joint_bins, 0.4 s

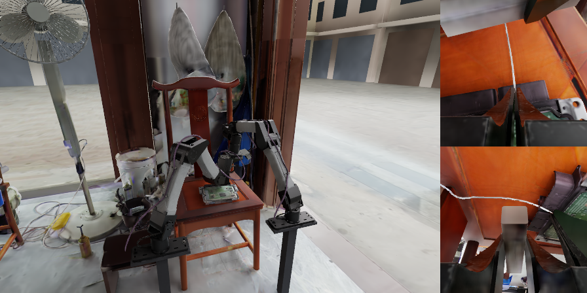R joints 13 128 117 -73 -7 100, 438 -120 528, 6 15 -99, -100 -6 -7, 20. L joints -53 120 61 36 -34 -13, 378 -82 475, 90 -28 -33, -31 -95 -1, 1. Camera -738 280 1094, 90 -28 -34, -30 -95 0

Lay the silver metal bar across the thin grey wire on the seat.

134 160 159 113 136 145 27 128 128 128 128 128 128 0
